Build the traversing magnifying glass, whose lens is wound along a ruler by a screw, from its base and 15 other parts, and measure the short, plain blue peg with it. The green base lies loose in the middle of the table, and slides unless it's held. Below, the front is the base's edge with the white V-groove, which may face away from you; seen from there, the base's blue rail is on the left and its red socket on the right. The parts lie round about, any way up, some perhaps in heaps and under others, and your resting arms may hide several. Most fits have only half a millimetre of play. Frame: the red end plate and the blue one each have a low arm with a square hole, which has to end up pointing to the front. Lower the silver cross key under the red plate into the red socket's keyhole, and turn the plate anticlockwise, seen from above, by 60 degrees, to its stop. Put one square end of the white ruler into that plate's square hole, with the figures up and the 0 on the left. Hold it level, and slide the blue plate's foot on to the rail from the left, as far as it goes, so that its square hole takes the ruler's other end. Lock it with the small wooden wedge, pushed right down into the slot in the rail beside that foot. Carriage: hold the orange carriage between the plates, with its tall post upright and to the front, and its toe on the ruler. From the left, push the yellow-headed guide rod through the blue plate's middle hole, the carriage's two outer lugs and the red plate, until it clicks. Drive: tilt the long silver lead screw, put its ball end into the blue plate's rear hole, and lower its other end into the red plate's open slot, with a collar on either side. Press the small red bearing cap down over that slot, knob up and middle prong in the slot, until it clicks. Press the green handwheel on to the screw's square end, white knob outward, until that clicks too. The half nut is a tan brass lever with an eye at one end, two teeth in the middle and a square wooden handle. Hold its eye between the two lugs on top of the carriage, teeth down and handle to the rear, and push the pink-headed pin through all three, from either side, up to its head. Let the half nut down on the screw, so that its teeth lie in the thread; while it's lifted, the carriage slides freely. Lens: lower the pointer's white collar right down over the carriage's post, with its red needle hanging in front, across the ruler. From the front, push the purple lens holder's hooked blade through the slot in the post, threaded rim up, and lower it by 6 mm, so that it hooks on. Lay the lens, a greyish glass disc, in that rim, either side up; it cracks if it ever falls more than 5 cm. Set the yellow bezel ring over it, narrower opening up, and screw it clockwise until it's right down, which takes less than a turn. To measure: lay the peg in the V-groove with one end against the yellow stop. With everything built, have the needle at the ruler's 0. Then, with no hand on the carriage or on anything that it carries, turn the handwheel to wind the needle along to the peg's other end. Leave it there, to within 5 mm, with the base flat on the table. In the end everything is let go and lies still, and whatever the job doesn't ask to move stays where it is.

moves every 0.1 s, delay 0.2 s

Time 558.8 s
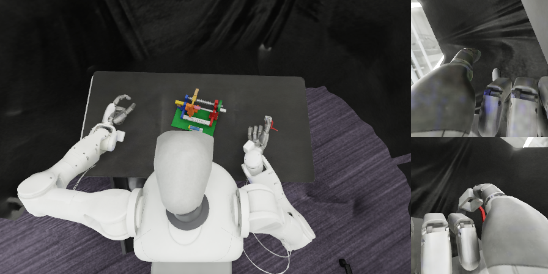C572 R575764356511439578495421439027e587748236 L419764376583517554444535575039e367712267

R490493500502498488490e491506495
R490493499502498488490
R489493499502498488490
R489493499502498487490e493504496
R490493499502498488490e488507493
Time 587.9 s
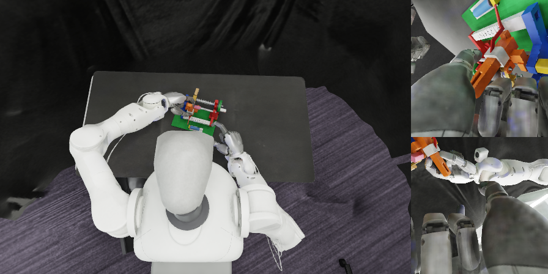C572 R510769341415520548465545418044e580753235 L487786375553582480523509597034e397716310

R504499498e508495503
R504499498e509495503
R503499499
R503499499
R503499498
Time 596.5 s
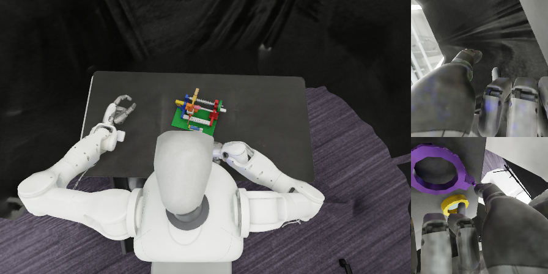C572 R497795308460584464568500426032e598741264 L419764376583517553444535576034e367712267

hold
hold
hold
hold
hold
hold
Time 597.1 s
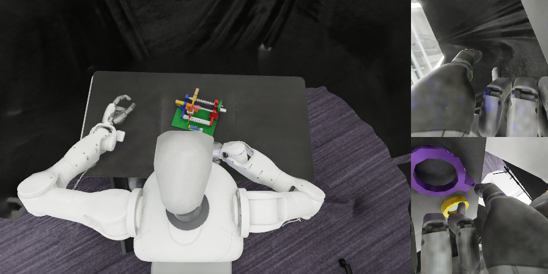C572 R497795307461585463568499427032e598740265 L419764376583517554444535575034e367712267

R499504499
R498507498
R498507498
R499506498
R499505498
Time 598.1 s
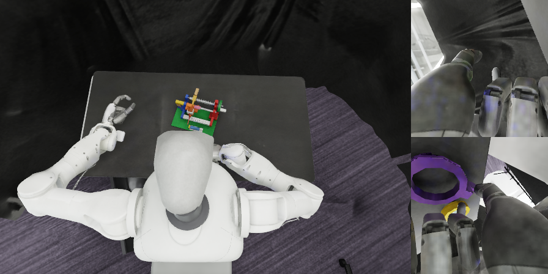C572 R496799306461584463568499427032e597741266 L419764376583517554444535575034e367712267

R499504499
R499503499
R500503499
R500503499
R499503499e500498506
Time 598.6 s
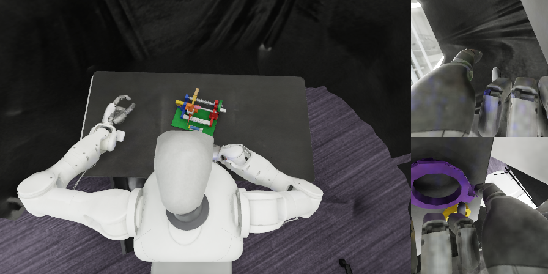C572 R496801306461585463568499426032e597741267 L419764376583517554444535575034e367712267

R499503499e500497507
R500503500
R500503499
R500502499
R499502499
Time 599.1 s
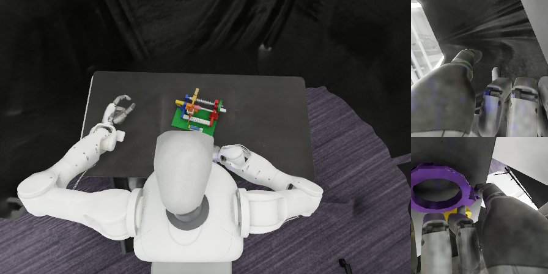C572 R495802305461584463568499426032e597741268 L419764376583517554444535575034e367712267

R499503499
R500503500
hold
hold
hold
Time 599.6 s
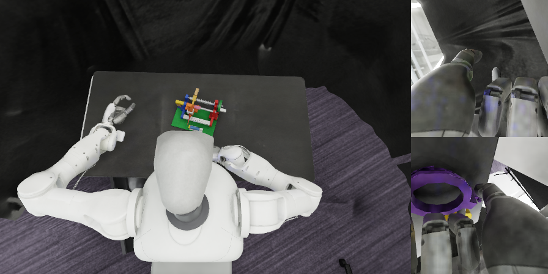C572 R495804305461585463568499426032e597741268 L419764376583517554444535575034e367712267

hold
R499500500500499499468
R500500500500499499468
R500500500500500500490
R500500500500500500490
R500500500500500500490
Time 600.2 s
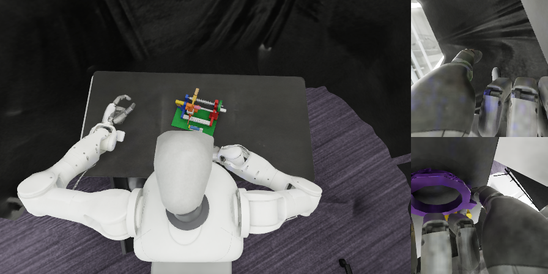C572 R495804305462585463568499427013e597741268 L419764376583517554444535575034e367712267

hold
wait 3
R500494500 L500500500500500500485
R500488500 L500500500500500500485
R500486500 L500500500500500500495
R500486500
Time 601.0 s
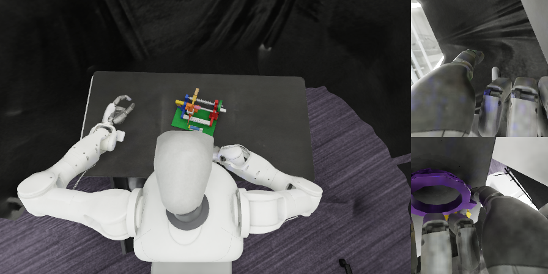C572 R495802305462585463568499427013e597741268 L419764376583517554444535575024e367712267

R501491500
R499493504496501502490
R497491507491501504490
R496489508490501505490
R497492507493501504490
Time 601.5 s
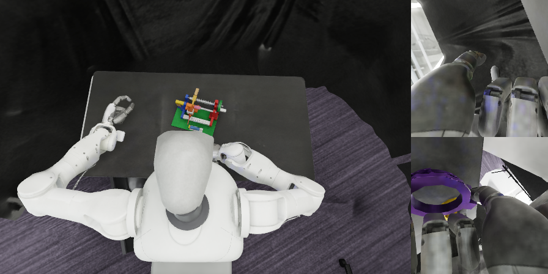C572 R495796306459582460568497426013e598739269 L419764376583517554444535575020e367712267

R497492507494501505490
R497490508492501505490
R496489508491501505490
R497492506493501504490
R497492506493501504490e498499508
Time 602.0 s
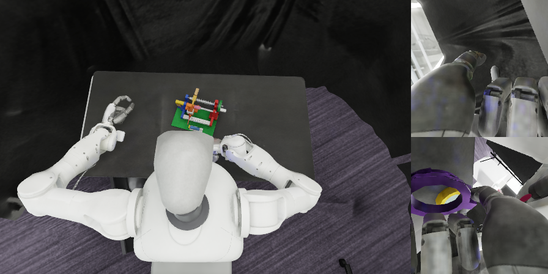C572 R493791310451571449567492426013e596741271 L419764376583517554444535575020e367712267

R496490508491501505490e497500509
R496490509491501506490
R497492506493501504490
R497492506493501504490
R497490508491502505490
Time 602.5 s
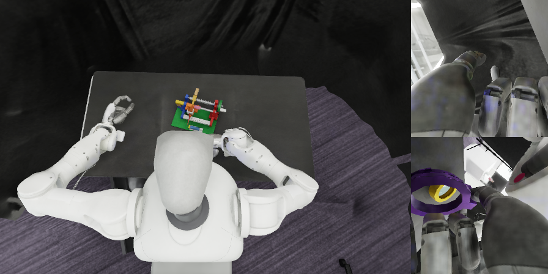C572 R492786314444557440566487426013e594742275 L419764376583517554444535575020e367712267

R496489508491501505490
R497492506493501504490
R497492506493501504490
R497490508491501505490
R496489509491501506490
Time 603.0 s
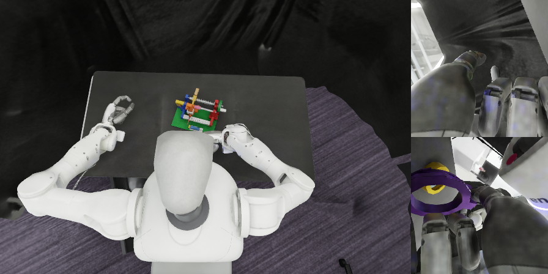C572 R490781318438543434566482427013e591744277 L419764376583517554444535575020e367712267

R497492506493501504490
R497492506493501504490
R497490508491501505490
R496489508491501506490
R497492506494501504490
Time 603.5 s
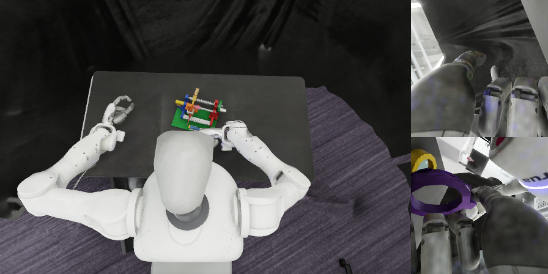C572 R489776323434526430566477429013e588747279 L419764376583517554444535575020e367712267

R497493505494501503490 L505498496502501501500
R497493505493501504490 L510497493504503503500
R497493506494501504490 L511497493505504504500
R497493506494501504490e497499505 L511496493505504504500
R498493506494501503490e498499505 L510496493505504503500
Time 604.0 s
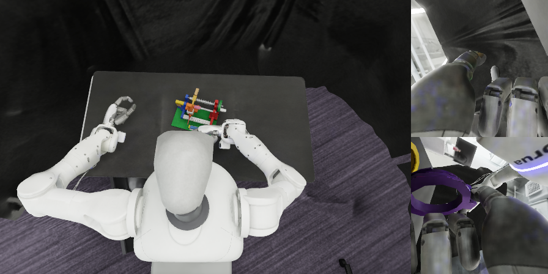C572 R488771326431511429567473431013e585748280 L421763374584517552445530578020e367712267

R498493506494501503490 L510496493505504503500
R497493505493501504490 L511497492505504504500
R497493505493501504490 L511497492505504504500
R497493506493501504490 L511496492505505504500
R498493506494501503490 L510496493504504504500
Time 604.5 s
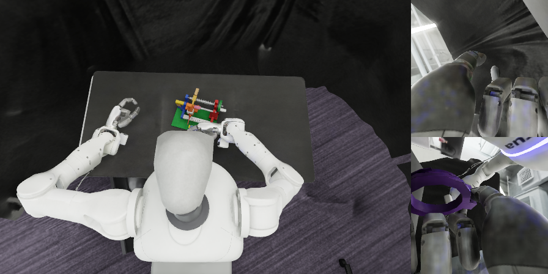C572 R487767329429498430568470433013e583749282 L427761370586518547450519585020e367712266

R498493505494501503490e499498506 L510496493504504503500
R497493506494501504490e499497506 L511496493505504503500
R498493506494501504490 L511496493505504504500
R497492505493500504490 L511497493505504504500
R497493505493501503490 L510497493505504504500
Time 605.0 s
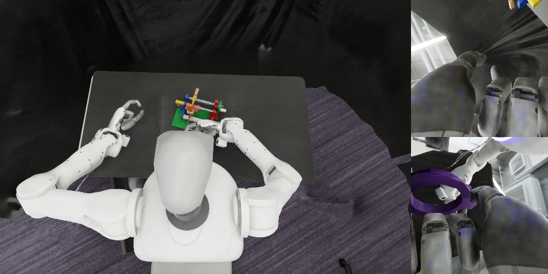C572 R486763333428484432569467435013e581749284 L433759366589519542456508590020e367712266

R498493506494501503490 L511496493505504503500
R498493506494501504490 L511496493505504503500
R497493506494501504490e499497507 L511496492505504504500
R497493505493501504490e500495508 L511496493505504504500
R498493506494501503490 L510496493505504504500
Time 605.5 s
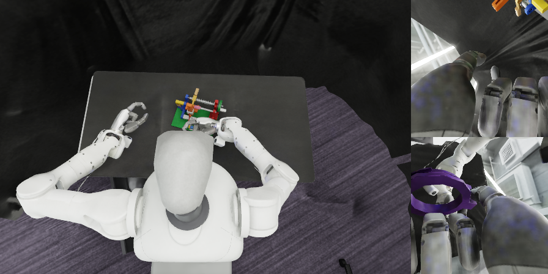C572 R484759336429471436570465438013e579750285 L439757361591521537463497593020e367712266

R498494506494501503490 L511496493505504503500
R497493506493501504490 L511496493505504503500
R497493505493501504490 L512496493505505504500
R497493505494501504490 L511495493505505504500
R498493505494500503490e500496507 L511496493505504503500e500504497
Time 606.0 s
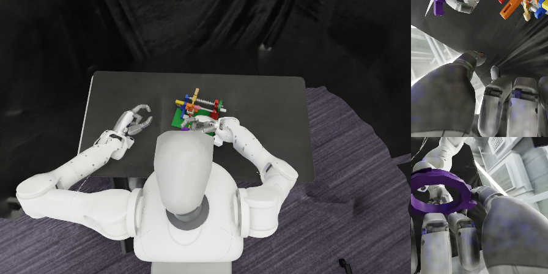C572 R483755339430458442572463441013e578749287 L444755357592524532471486595020e367712266

R498493505494500503490e501495507 L511496493505504503500e500504497
R498493507494501503490 L510497492504504504500
R497493506493501504490 L511496493505504504500
R497493506493501504490 L511496493505504504500
R497494505494501503490 L511496493505504503500
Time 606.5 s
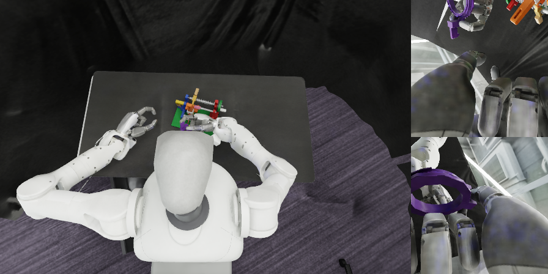C572 R482751343433447448574461445013e577749289 L450753353592528526480475595020e367712265

R497494505494501503490 L510496493505503503500
R497493505493501504490 L511496493505504504500
R497493505493501504490e500497504 L511496493505504504500
R497493506493501504490e500496505 L511496493505504503500
R498493506494501503490 L511497493505504503500
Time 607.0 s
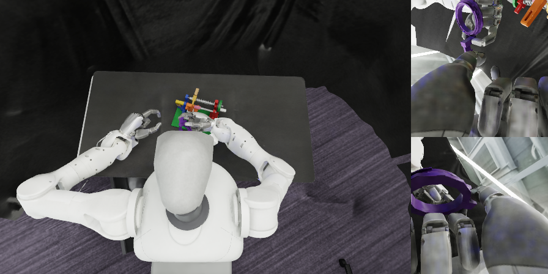C572 R481748346437436457576460449013e576750289 L456751348592531522489465593020e367712265

R497493505494501503490 L511496493505504504500
R498493505494501503490 L510496494504504504500
R498494504495501503490 L509497494504504503500
R498495504495501503490 L508497495504503502500
R498495504495500503490 L508497495504503502500
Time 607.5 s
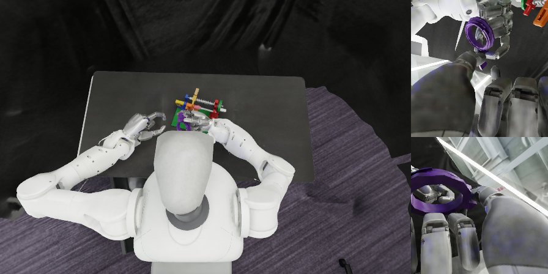C572 R480744349441427466578460452013e576749290 L461749344592535518499457590020e367712266

R498496504496500502490 L507497495503502503500
R498497503497500501490 L506498497502502502500
R498497502497501502490 L505498498502502501500
R499497502497501502490 L505498497503502502500
R499497502497500502490 L505498497502502502500
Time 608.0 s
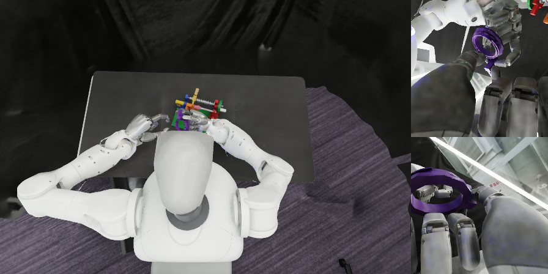C572 R479742351444422472579460454013e575750290 L465748342591538516505452587020e367712266

R499497502 L504498497502501501500
R499497502498500501490 L504498497502501501500
R499498502497501501490 L504499498502501501500
R499498502 L503499498
R499498502498500501490 L503499498501501501500
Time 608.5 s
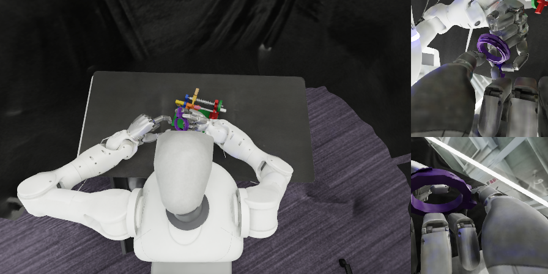C572 R479740352446419476580460455013e574750290 L467747340591539515508448585020e367712267

R499498501 L503499499
R499499501499500501490 L503499499501501501500
R499499501498500501490 L503499498502502501500
R499498501 L502499498
R499498501499501501490 L502499499501501501500
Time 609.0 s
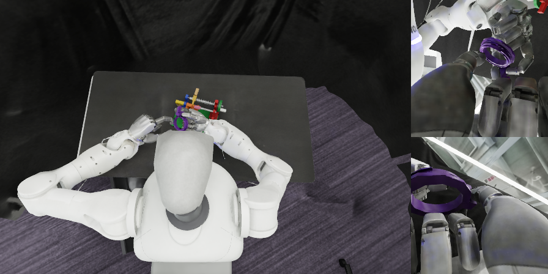C572 R479739353448418478581460456013e574750290 L469747339590540514511447584020e367712267

R499499502498501501490 L503498499
R499499502 L503498498501501501500
R500498501499500501490 L503499498
R500498501498500501490 L503499499502501501500
L502499499
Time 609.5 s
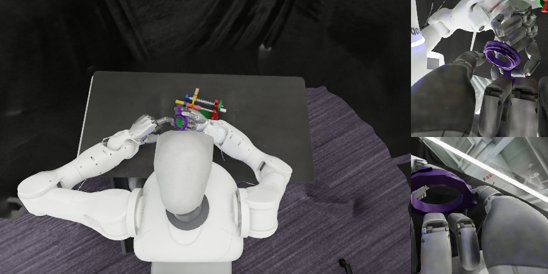C572 R478739354449416481581460457013e574750290 L470746338590541513513445583020e367712267

hold
hold
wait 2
L502502501
L505503501500500501500
L506503501500500502500
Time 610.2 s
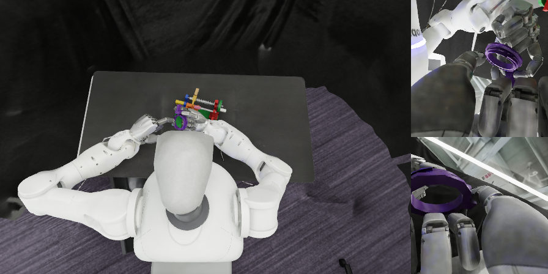C572 R478738354449416482581460457013e574750290 L471746337590542513514444582020e367713268

L505503501
L504503500501501501500
L504503500
L504502501500500501500
L503502501
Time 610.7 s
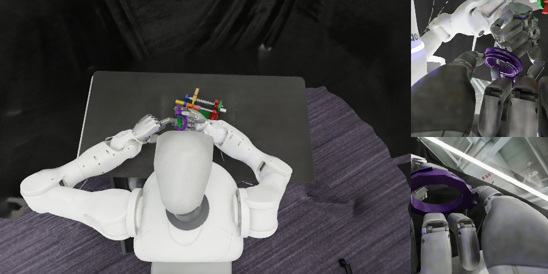C572 R478738354449416482581460457013e574750290 L473748338589544513516444581020e368714269

L503502500500500501500
L503502500
L503502500500500501500
L503502501
L503502501
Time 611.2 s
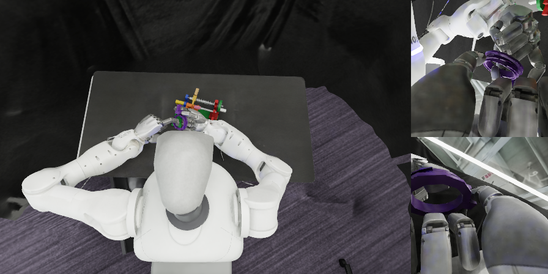C572 R478738354449416482581460457013e574750290 L475749338588545513517444581020e368714271

L503502500
L503502500
L502501500
L502501500
L503502501
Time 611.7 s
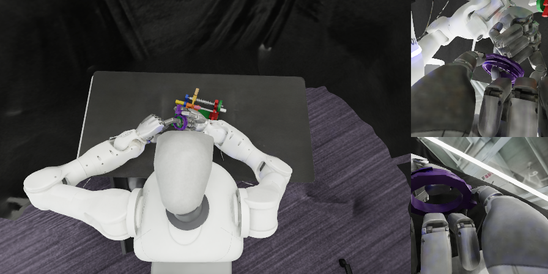C572 R478738354449416482581460457013e574750290 L476750338588546513517444581020e369715272

L502501500
hold
hold
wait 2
L500501500501500501479
L500501500501500501479
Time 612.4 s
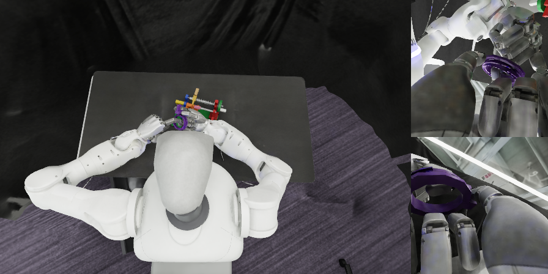C572 R478738354449416482581460457013e574750290 L477750338588546513517444581020e369716272

hold
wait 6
R499500499500500500522
R499500499500500500522
R500500500500500500516
hold
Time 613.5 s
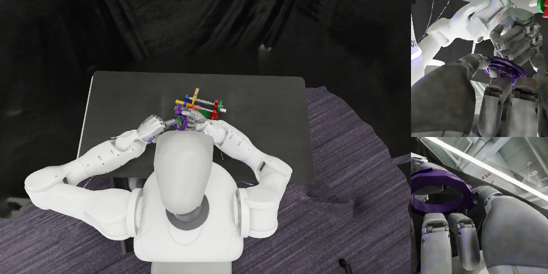C572 R478738354449416482581460457021e574750290 L477750339588546514517443580005e369716272

hold
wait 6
R504503502
R509506503
R511508504
R511508504
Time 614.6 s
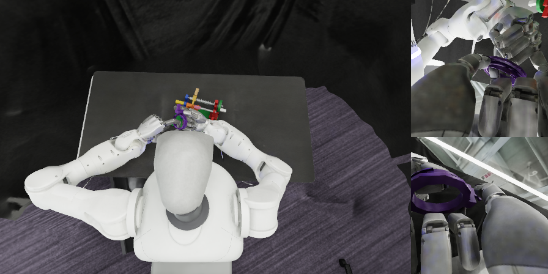C572 R480739355449416483581460457030e574750290 L477750339588546514517443580005e369716272

R511507504
R511507504
R511506503501502497500
R512504503502504494500
R513504504503504494500
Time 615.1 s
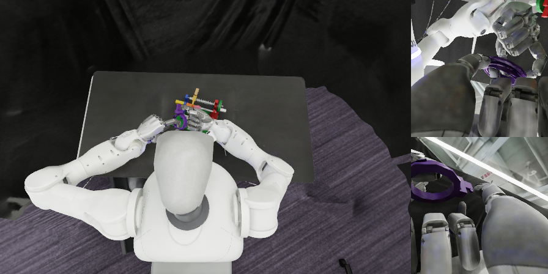C572 R486743357449416483581460457030e576750289 L477750339588546514517443580005e369716272

R514504504503504494500
R511503502501503495500
R511504502501504495500
R512504503502504494500
R513504504503504493500
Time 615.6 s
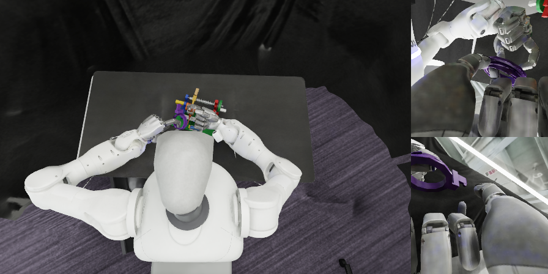C572 R492744358439422484573453450030e582747287 L477750339588546514517443580005e369716272

R513504504502505493500
R510503503501504495500
R510503502502503495500
R512504503503504494500
R514504503502505494500
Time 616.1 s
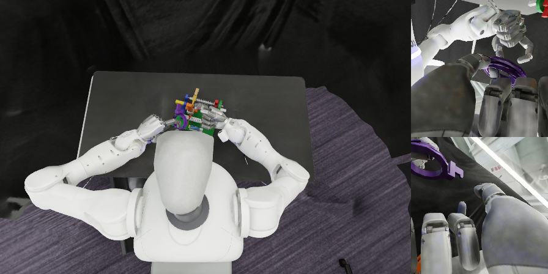C572 R498746360430430487563447443030e588743285 L477750339588546514517443580005e369716272

R514504503502504494500
R510503503502503495500
R510503503502504495500
R512504503502504494500
R513504503502504493500
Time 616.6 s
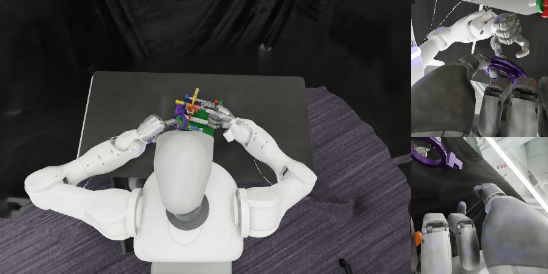C572 R504748361422438490553444436030e593740282 L477750339588546514517443580005e369716272

R513504503502505493500
R511503503502504495500
R511503503502503495500
R512504503502504494500
R513504503502505494500
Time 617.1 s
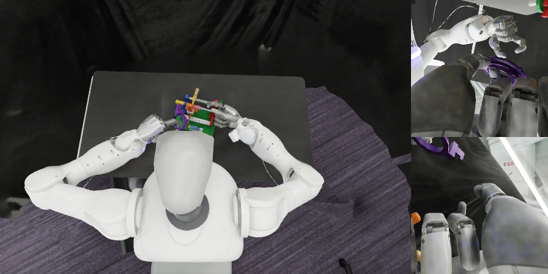C572 R510749363415448494541441431030e597736279 L477750339588546514517443580005e369716272

R513504503502504494500
R510503502502503495500
R510503503502504495500
R512504503502504494500
R513504503502504493500e508488498
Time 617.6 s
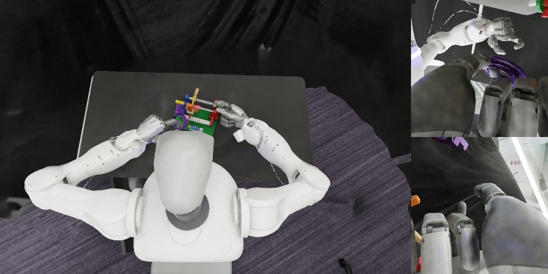C572 R516751364410457500529439426030e601732277 L477750339588546514517443580005e369716272

R514504503502505494500
R511502503502504495500
R510503502502503495500 L500504501497500502497
R512504503502504494500 L501509503495500504497
R513504504502504493500 L501510504495499505497
